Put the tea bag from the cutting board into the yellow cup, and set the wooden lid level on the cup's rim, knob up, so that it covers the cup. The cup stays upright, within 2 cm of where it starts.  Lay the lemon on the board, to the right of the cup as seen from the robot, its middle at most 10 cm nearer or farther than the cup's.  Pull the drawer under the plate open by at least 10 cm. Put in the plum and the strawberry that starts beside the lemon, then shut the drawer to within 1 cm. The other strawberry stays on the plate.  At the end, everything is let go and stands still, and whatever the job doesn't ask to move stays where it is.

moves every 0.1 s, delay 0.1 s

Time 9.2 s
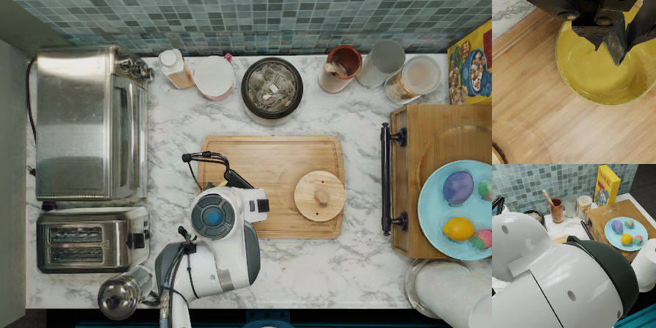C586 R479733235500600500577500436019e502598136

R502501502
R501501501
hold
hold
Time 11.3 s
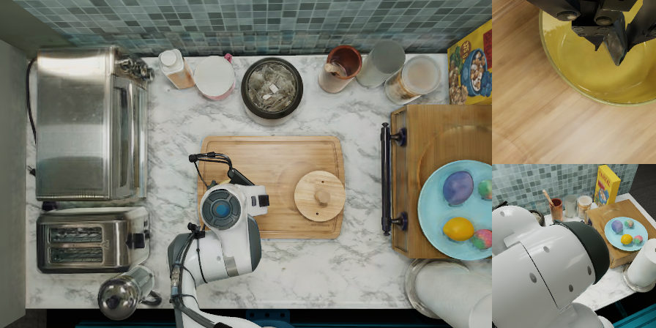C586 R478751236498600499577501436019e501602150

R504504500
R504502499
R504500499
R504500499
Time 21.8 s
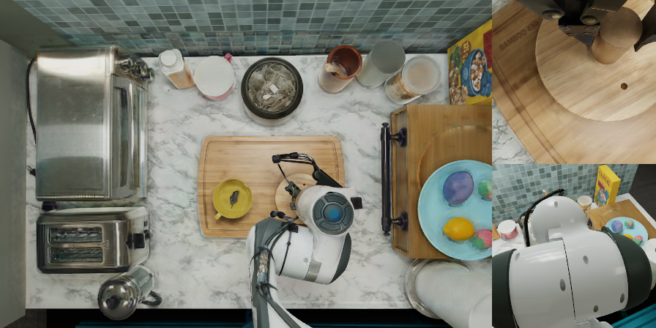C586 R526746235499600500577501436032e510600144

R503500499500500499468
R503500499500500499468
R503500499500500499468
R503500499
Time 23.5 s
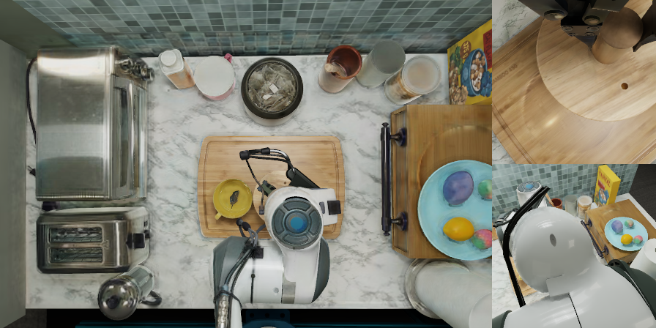C586 R507719237502600502577500436031e506597126

R417501496497500502490
R433508497497500503490
R457513500497501503490
R474515504498501503490
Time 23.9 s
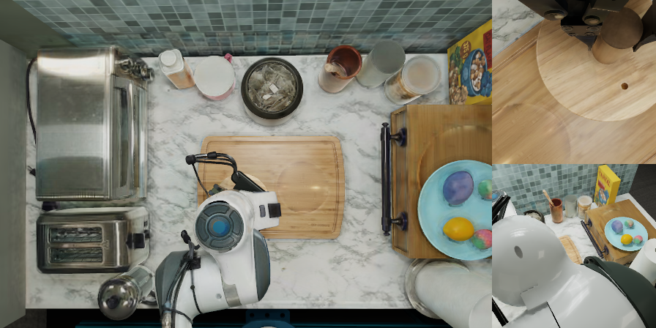C586 R484720234503600501578498437031e503597127

R485511506499501503490
R489508506499501503490
R490502505499501503490
R490501503499501503490
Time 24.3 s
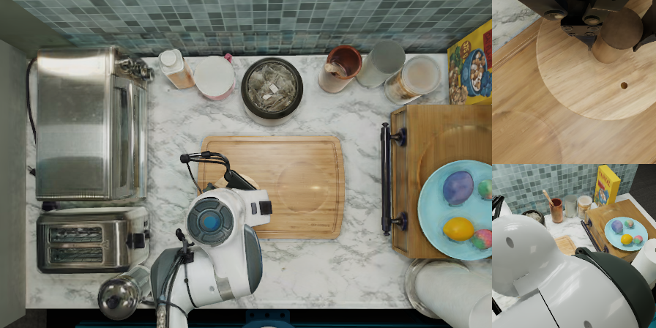C586 R482724235503600501578498437031e503598130

R490501503499501503490
R490501503499501503490
R490501503499501503490
R490501503499501503490
R491501503
R493501502
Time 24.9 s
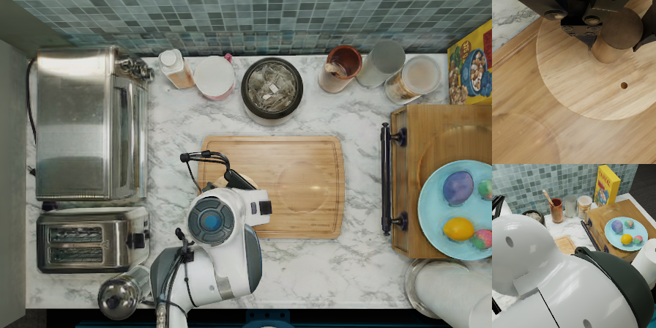C586 R481724235501600501577499436031e503598130

R496501501
hold
hold
R501501498
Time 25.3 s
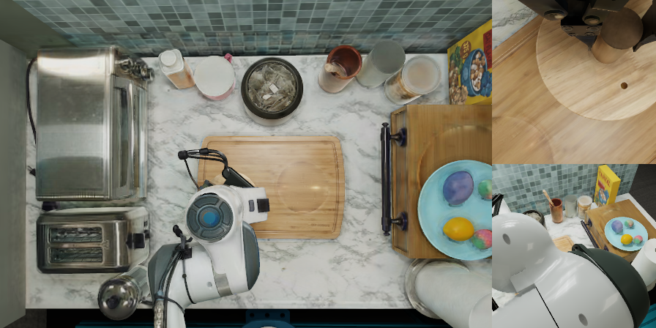C586 R479724236500600500577500436031e502598131

R501501498
R501501498
R501501498
R501501498
R501501498
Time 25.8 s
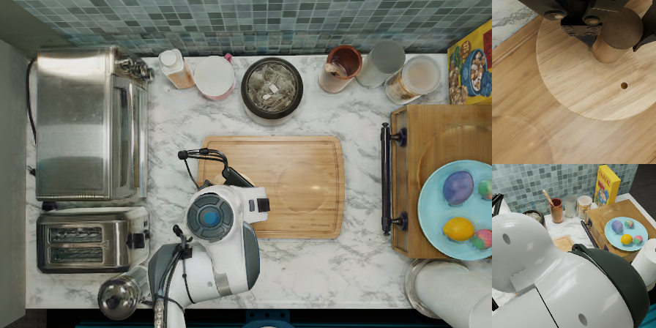C586 R479724236500600500577500436031e502598131

R501501498
R501501498
R501501498499500500520
R501501498499500500520
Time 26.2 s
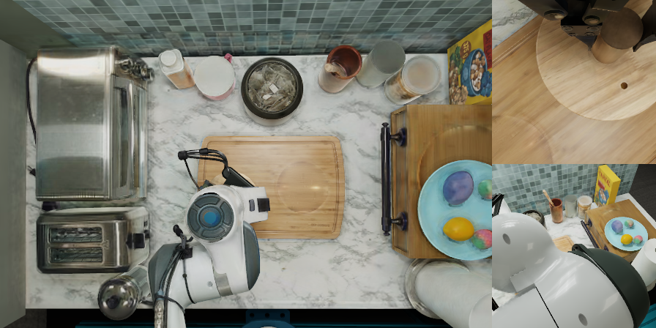C586 R479724236500600500577500436031e502598132

R501501498499500500520
R501499500500500500514
R501495502
R500493503
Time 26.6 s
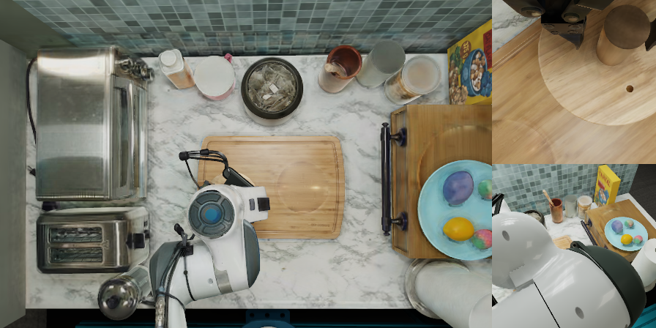C586 R479726235500600498577499437051e502598133

R500493503
R501494502
R501495500
R501496499
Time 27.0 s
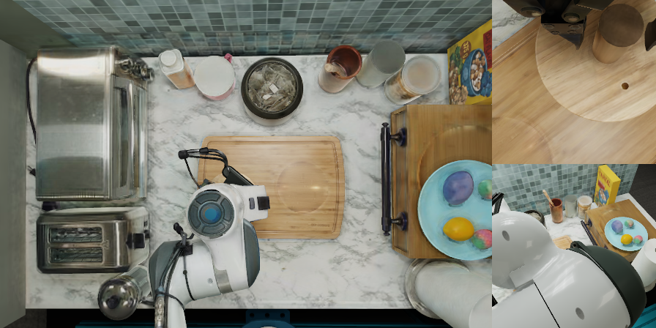C586 R479725236500600499577500437051e502598133

R501498498
R501500497
R501487497
R501474498
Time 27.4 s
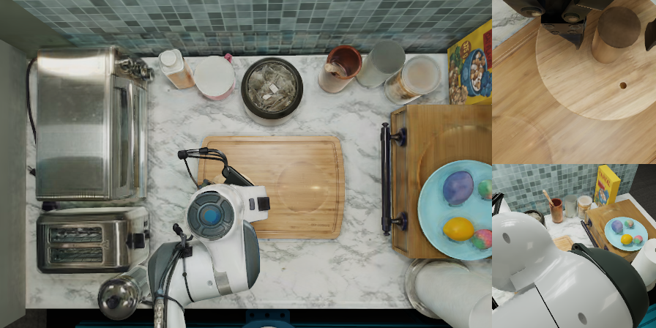C586 R479724236500600500577500437051e502598131

R503462499500502500500
R506454500501503500500
R526462498501506500527
R546472495501508500527
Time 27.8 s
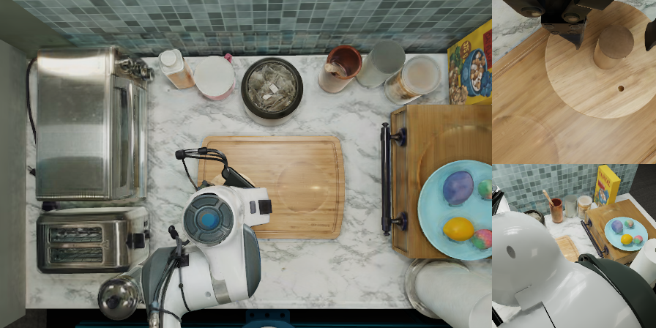C586 R480714235500600500577500436052e503597126

R568487492500512500524
R583497490500513500514
R592505487500515499500
R594508485500516499500
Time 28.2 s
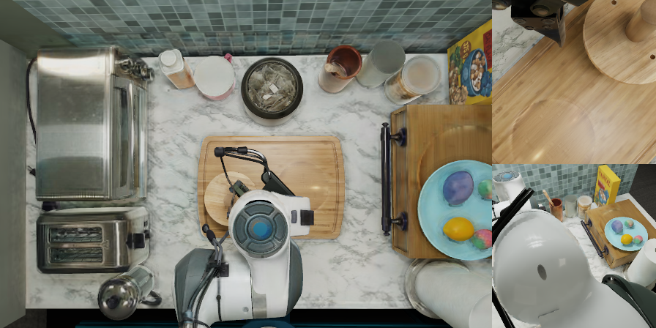C586 R500708234498600500568501427078e505597120

R593508484500517498500
R592507485500517498500
R592507487500518497500
R592507488500518497500
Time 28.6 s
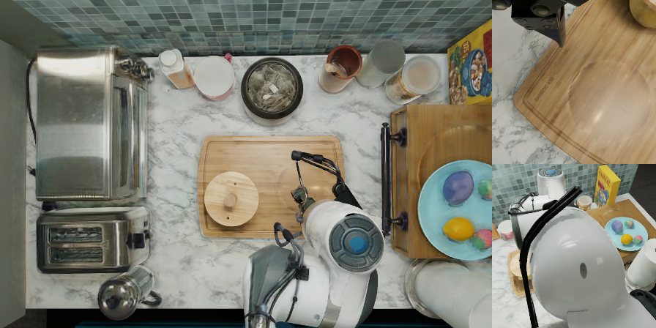C586 R528709229497600500553501415078e507598118

R593507490500518497500
R595507494500519497500
R598508498500519497500
R600510500499518496500
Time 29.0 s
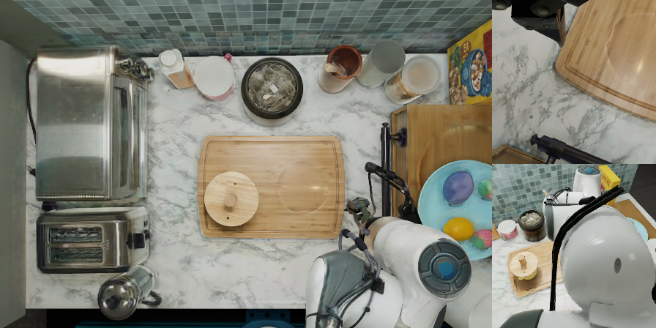C586 R554709223497600500534502406078e509598119

R602511501499517496500
R603512502498517496500
R603512502498516496500
R603512503499515497500
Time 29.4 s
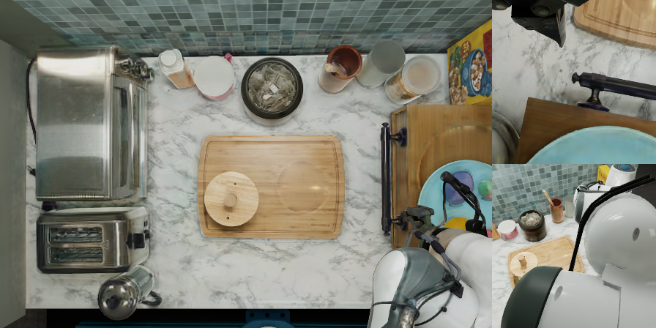C586 R582710218498600501515501401078e515598128

R598512504499513498500
R595512504499511498500
R577511505498508498500
R560510506497505499500
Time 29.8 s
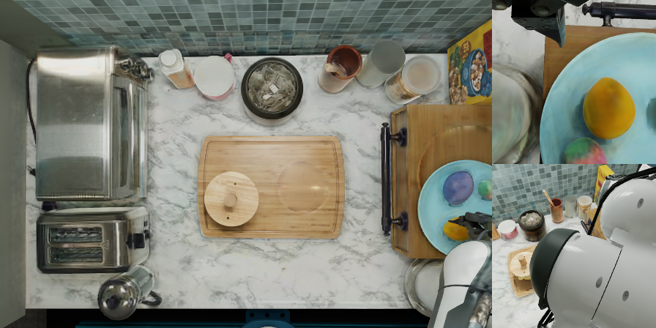C586 R609711216499600502501502400078e522601139

R537509508497502500500
R521507509
R512506508
R507505506
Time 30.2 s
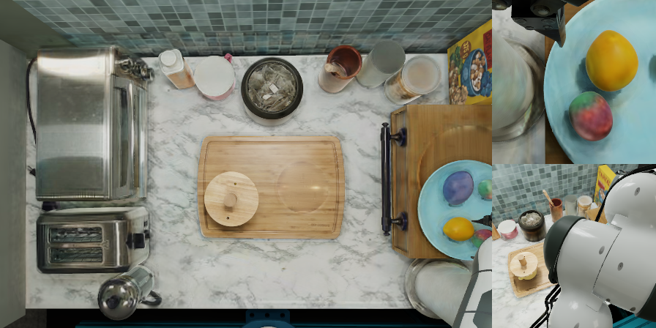C586 R620712216499600501498501400078e528604147

R506505505
R505505504
R504504503
R502503501
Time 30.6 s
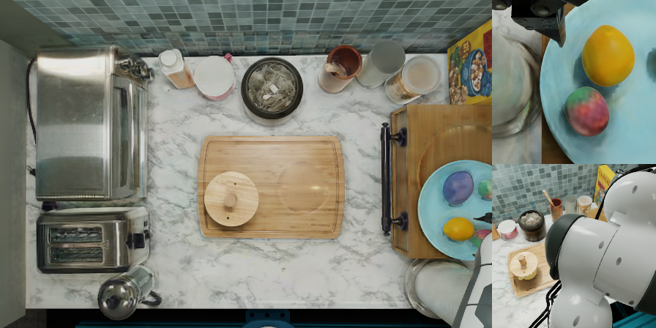C586 R621713217499600500498500400078e529605149

hold
hold
R499498499
R499498499
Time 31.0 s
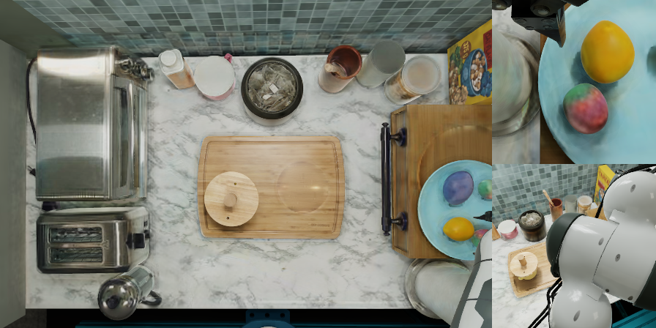C586 R622714217499600500498500400078e529606150

R498499499
R498499500
R498499500
R498499500
R498499500
R498499500
R497513501
R496526503
R496541503
R500551504
R503548504
R504540503
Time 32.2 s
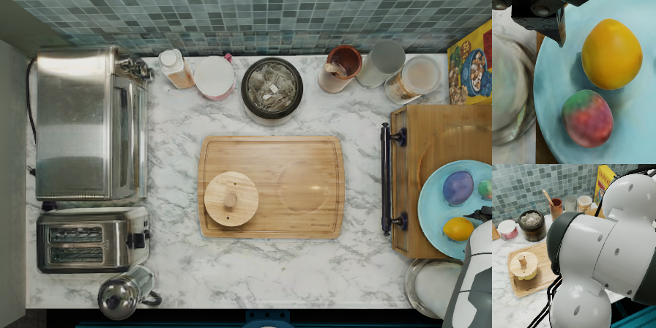C586 R620722217497600499498499400078e530607152

R505528504501500497500
R504518504501500497500
R504511504502500497500
R503508504502500498500
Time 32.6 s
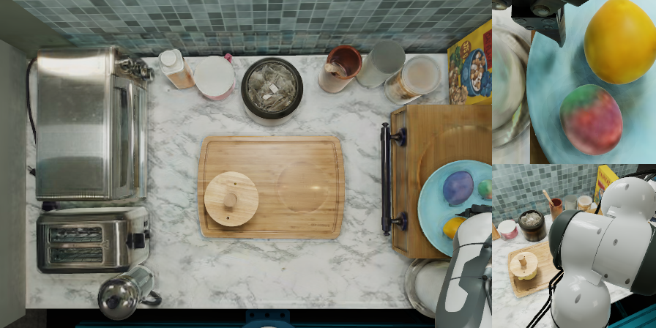C586 R620729217498600498498498400078e532609155

R503507504
R503507504
R503507503
R503507503
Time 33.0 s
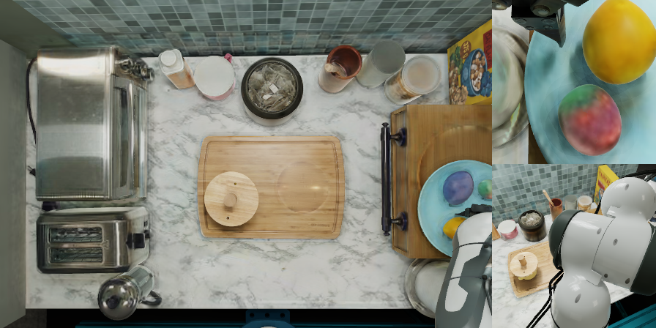C586 R620730218498600499498499400078e532609155

R503507502
R502505501
R502503500
hold
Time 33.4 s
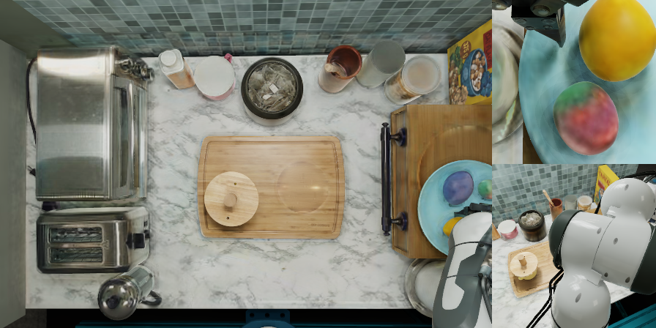C586 R620731218499600500498500400078e532609155

hold
hold
hold
hold
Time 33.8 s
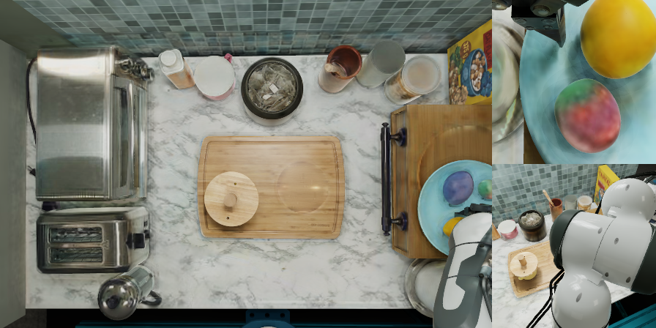C586 R621732218499600500498500400078e532609155

R500499501500500500460
R500499501500500500460
R500499500500500500460
R500499500500500500460
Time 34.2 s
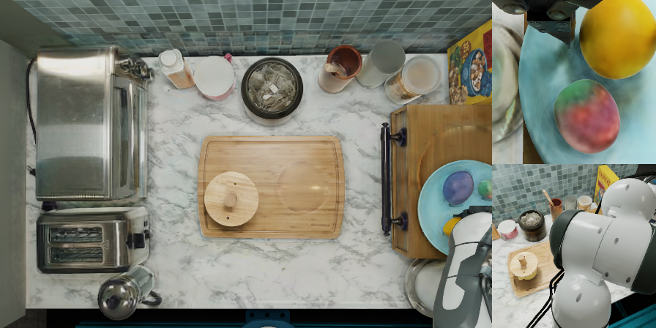C586 R621732218499600500498500400060e532609155

R500499500500500500460
R500499500500500500460
R500500500500500500460
hold
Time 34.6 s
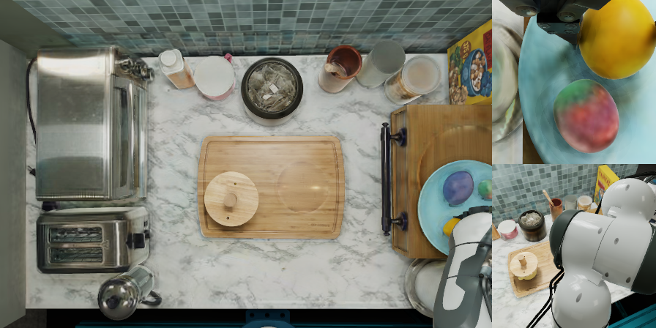C586 R621731218500600500498500400055e532609155

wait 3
R500486500
R500472500500498500490
R494463501500495500490
R486458499499491500490
R462470501498483500490
R441484503497476500490
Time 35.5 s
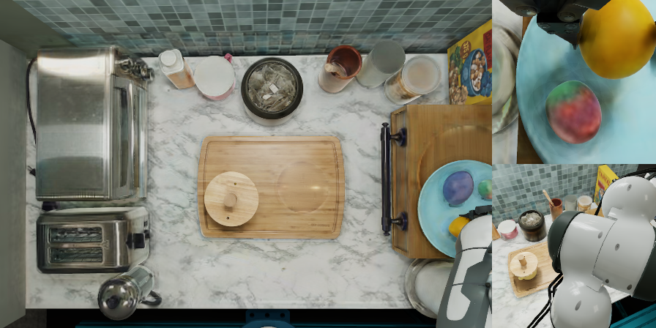C586 R620723220500600502503502400055e530607152

R418501506497466500490
R405512505497459500490
R401516505498453499490
R403517504499450498490
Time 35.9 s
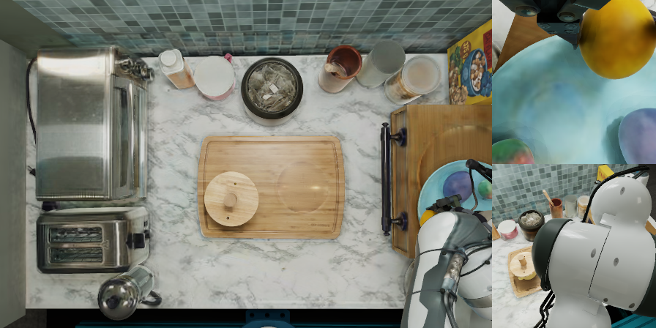C586 R599723226498600500536501407055e523603146

R405517503500447498490
R407517503501446498490
R409517504501447498490
R410517505501449498490
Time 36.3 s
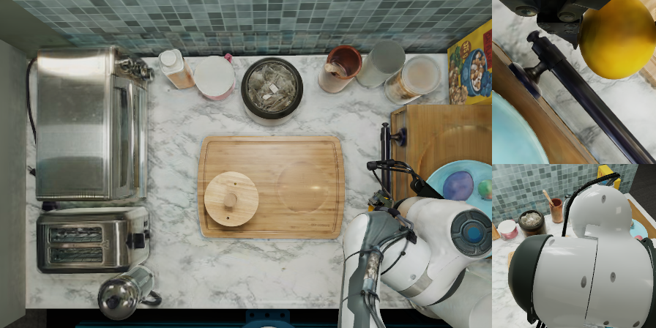C586 R569730231498600500579501439055e516600141

R412517506501453497490
R413518507501456497490
R423530506501465497490
R432542506501473498490
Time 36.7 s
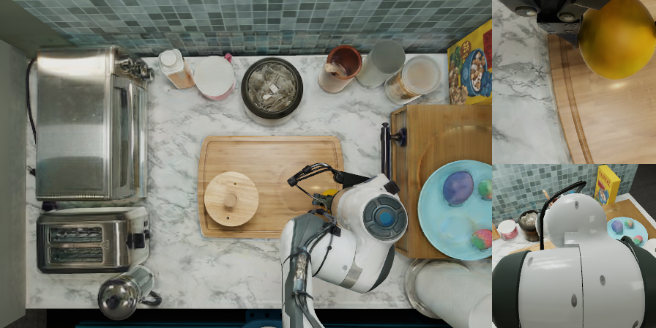C586 R540736235498600500598502482055e512599140

R456550503500483498490
R476555501500491498490
R493547501499496499490
R501538501
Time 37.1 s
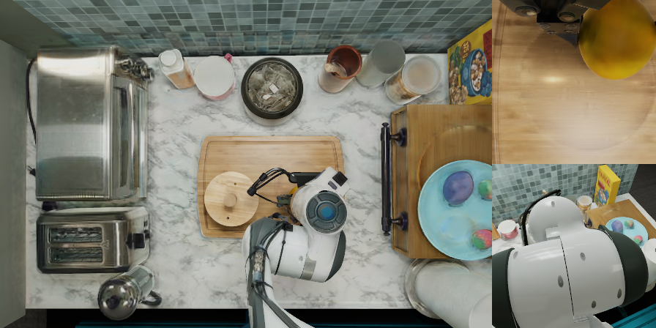C586 R524749236499600500600501500055e510601146

R502524502
R502515503
R502507504
R501503505
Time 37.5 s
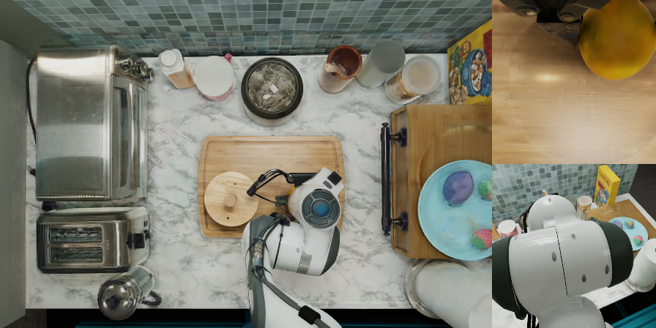C586 R524757235500600499600500501055e510603153

R501501504
R501500504
R501501504
R501501504
R501501504
R501501503
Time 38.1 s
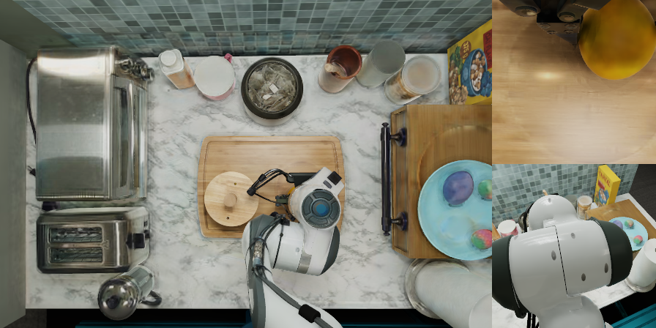C586 R524757235500600499600500501055e510603154

R501501502
hold
hold
hold
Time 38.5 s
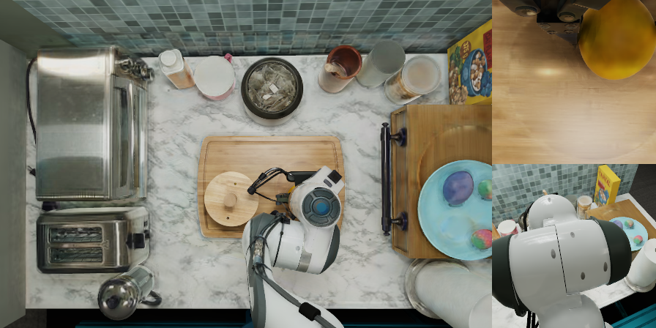C586 R524757236500600500600500501055e510603154

hold
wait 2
R500500499500500500516
R500500499500500500516
R500500499500500500516
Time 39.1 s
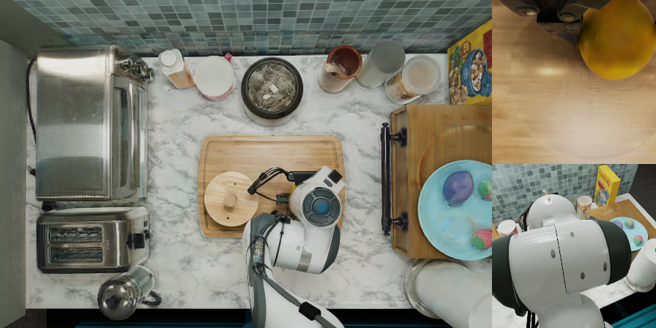C586 R525757236500600500600500501058e510604154

R500500499500500500510
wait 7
R499487500
R499474500
R500449500500500499500
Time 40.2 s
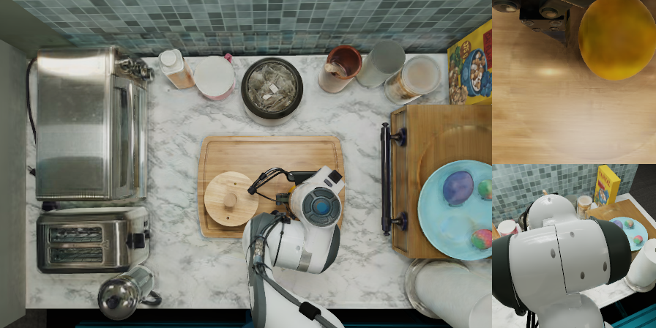C586 R525757236500600500600500501071e510603153

R500427497500500498500
R505417496499500496500
R511417494499501493500
R531438497498502491474
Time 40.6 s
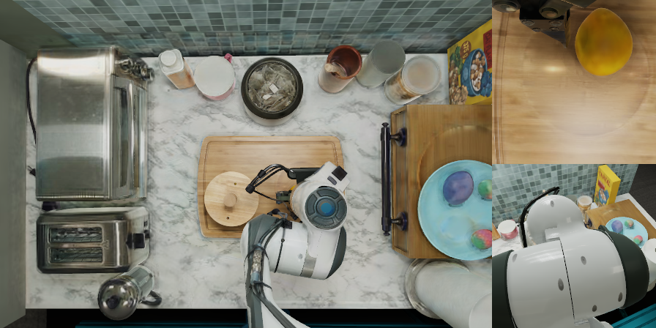C586 R524740239500600502600500502071e509600143

R549459500498503490474
R570484506497503488477
R586501511496503487488
R593510515496503487500
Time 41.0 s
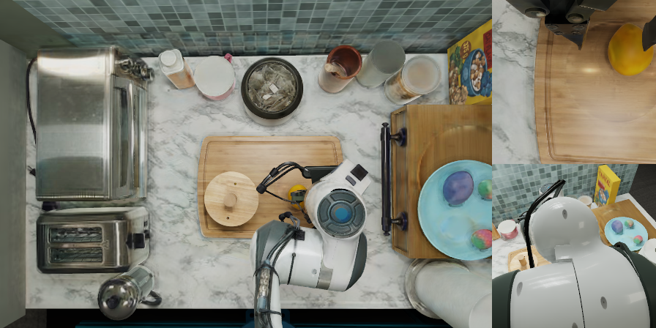C586 R537727241509600504600491502046e510599136

R595515520496503487500
R591516524497501488500
R587515525498500489500
R570512522498500491500
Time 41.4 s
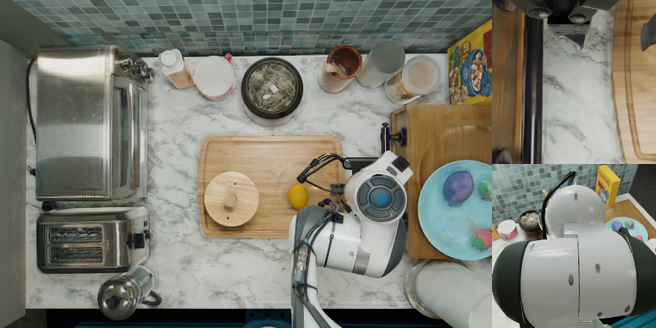C586 R562730244519598501598481499045e514601145

R556509518498500493500
R535505513498500495500
R521502509499499496500
R513499505499499497500
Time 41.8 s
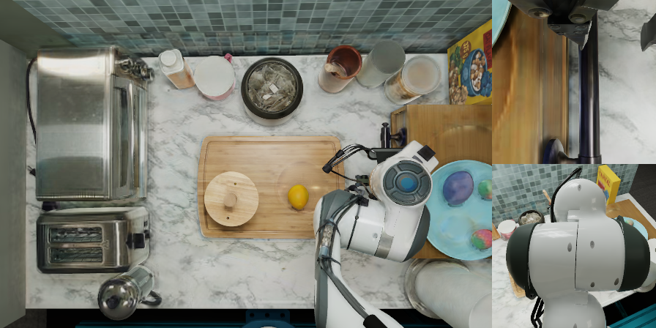C586 R576733249523597500597477498045e517604154

R510498503499499497500
R509498501
R509499501
R508500500
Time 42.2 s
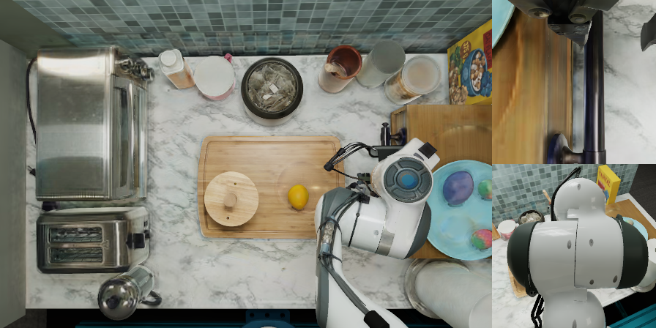C586 R578733250525597500597475500045e517605155

R505500500
R502501500
hold
hold
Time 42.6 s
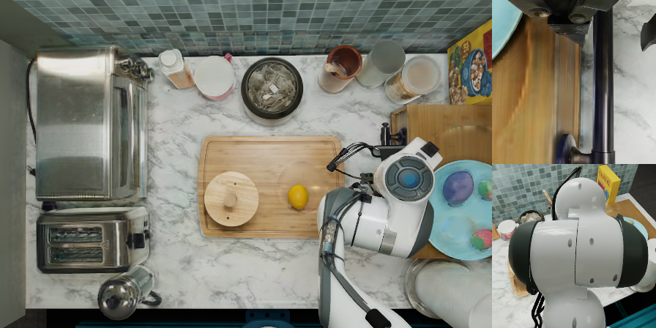C586 R580733250526597500597474500045e518605155

hold
hold
hold
R500499498
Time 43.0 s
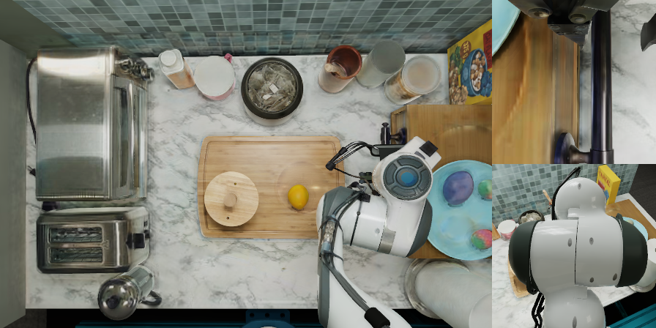C586 R579733250526596500596474500045e518605156

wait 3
R503511499
R507523499
R510534499
R512541502
R511537504
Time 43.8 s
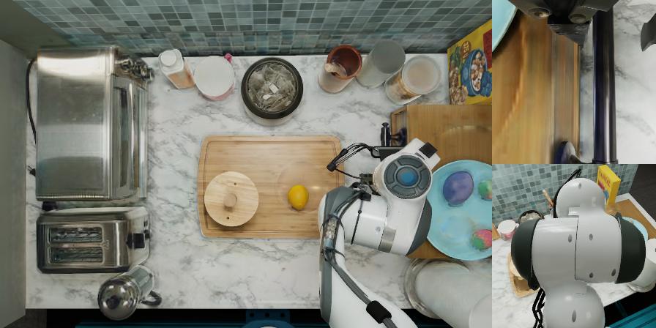C586 R581738248526597498597474499045e519606158

R510530505
R507519506
R506511507
R505505507
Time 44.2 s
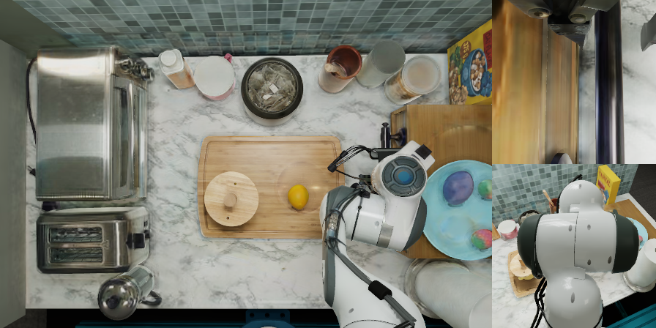C586 R582747248525597497597475500045e521609163

R505502506
R504501506
R504501505
R504502505
R503502505
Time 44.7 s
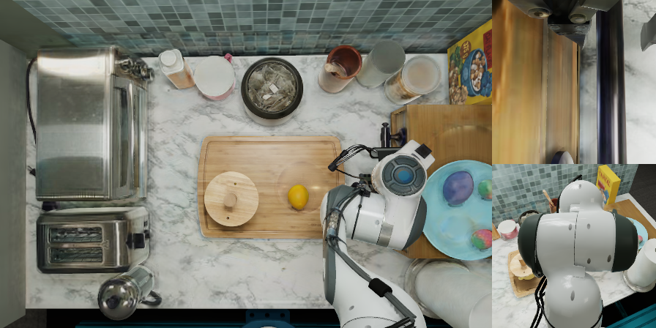C586 R583747249526597498597474499045e521610164

R503502503
R502502501
hold
hold
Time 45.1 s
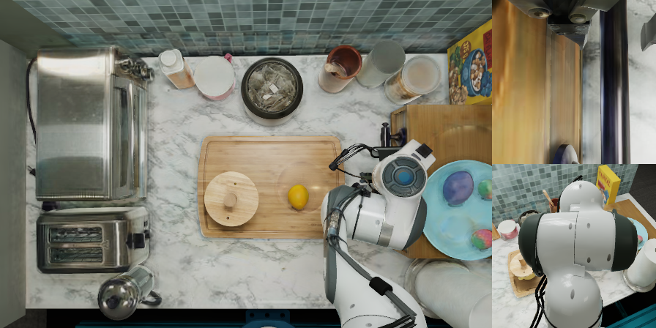C586 R584748250526597499597474499045e522610164

hold
hold
hold
hold
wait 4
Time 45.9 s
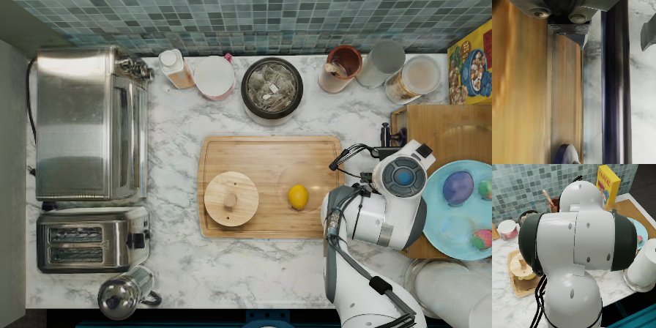C586 R584748250526596500596474499045e522610164

hold
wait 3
R500498500500499500460
R500498500500499500460
R500499500500499500460
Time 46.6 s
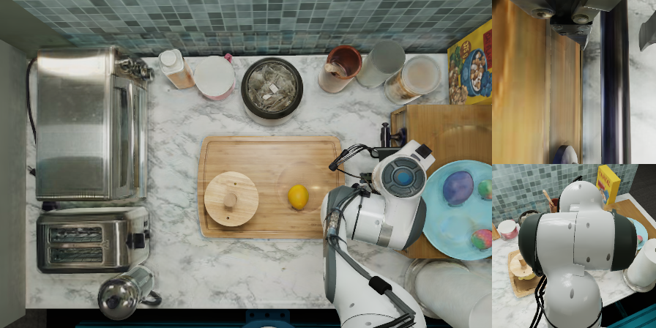C586 R584748250526596500596474499037e522610164

R500499500500499500468
R499499500500500501474
R499499500500500501474
R499499500500500501474
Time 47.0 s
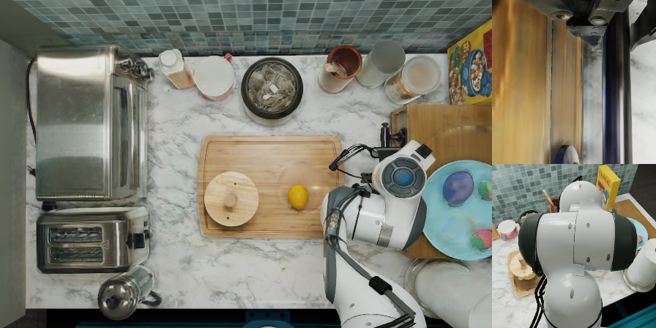C586 R584748250526596500596474500025e521610164

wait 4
R488499500
R476499500
R459499499
R444499499
R434499499
